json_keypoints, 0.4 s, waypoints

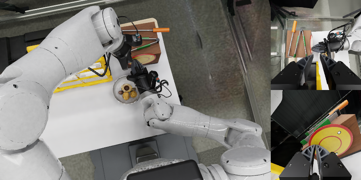R 451 -28 125, 97 13 -19, -2 -77 -64, 0. L 434 -8 260, -1 -29 -96, -100 3 0, 30. Camera 155 31 1025, 19 -4 -98, -21 -98 0
{"right": {"points": [334.1, -43.6, 148.2, 451.1, -20.3, 131.7, 450.6, -35.6, 118.9]}, "left": {"points": [435.1, 26.8, 375.0, 408.7, -7.1, 260.2, 458.7, -8.5, 260.0]}}

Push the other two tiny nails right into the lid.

{"right": {"points": [325.7, -43.2, 149.0, 442.8, -20.0, 133.3, 442.4, -35.3, 120.5]}, "left": {"points": [435.0, 26.6, 375.1, 408.5, -7.4, 260.3, 458.9, -8.7, 260.2]}}
